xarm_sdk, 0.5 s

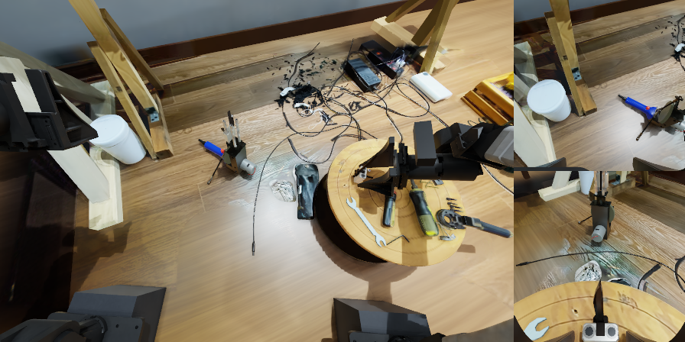R 379 -298 170, 20 84 -50, 97 -25 -3, 58. L 335 316 373, 74 1 -67, 2 -100 0, 74. Camera 156 -19 635, 43 2 -90, 5 -100 0
right.set_servo_cartesian([378.8, -297.9, 169.8, -177.1, -60.1, 73.0])
right.set_gripper_position(666)
left.set_servo_cartesian([335.5, 315.6, 372.9, 180.0, -48.0, 1.1])
left.set_gripper_position(850)

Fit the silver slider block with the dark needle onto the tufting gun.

right.set_servo_cartesian([378.6, -297.9, 171.8, -177.5, -60.1, 73.3])
right.set_gripper_position(202)
left.set_servo_cartesian([335.4, 315.6, 372.8, 180.0, -48.0, 1.1])
